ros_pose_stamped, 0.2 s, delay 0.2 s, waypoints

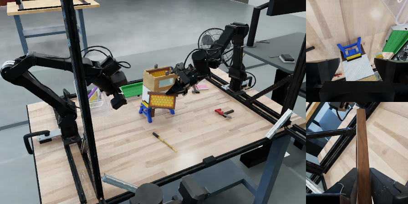R -132 53 201, 9 91 -42, 60 -38 -70, 10. L 8 212 153, 21 -62 -76, 96 -3 29, 71. Camera -937 524 731, 76 -38 -52, -44 -90 0
right_pose: {position: {x: -0.1320, y: 0.0531, z: 0.2011}, orientation: {x: -0.804, y: -0.246, z: -0.208, w: 0.499}}
right_gripper: {position: 0.0098}
left_pose: {position: {x: 0.0081, y: 0.2119, z: 0.1526}, orientation: {x: 0.706, y: 0.617, z: -0.136, w: 0.322}}
left_gripper: {position: 0.0705}

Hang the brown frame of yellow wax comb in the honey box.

right_pose: {position: {x: -0.0833, y: 0.0374, z: 0.2838}, orientation: {x: -0.779, y: -0.387, z: -0.260, w: 0.419}}
right_gripper: {position: 0.0000}
left_pose: {position: {x: 0.0942, y: 0.2393, z: 0.1601}, orientation: {x: 0.583, y: 0.735, z: -0.123, w: 0.324}}
left_gripper: {position: 0.0639}
